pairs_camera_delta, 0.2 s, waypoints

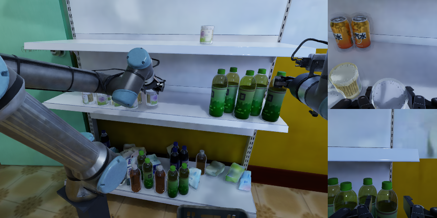R 426 -100 595, 29 -32 90, 96 11 -27, 56. L -60 -85 875, 8 27 96, 100 3 -9, 58. Camera 908, -1 -92 -40

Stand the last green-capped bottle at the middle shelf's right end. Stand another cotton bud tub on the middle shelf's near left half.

R: position x=+0 y=+0 z=+0 rotation rx=+0.1 ry=+0.0 rz=+0.0 grip=-1 | L: position x=-8 y=-4 z=+50 rotation rx=+0.0 ry=-5.4 rz=-2.4 grip=-40
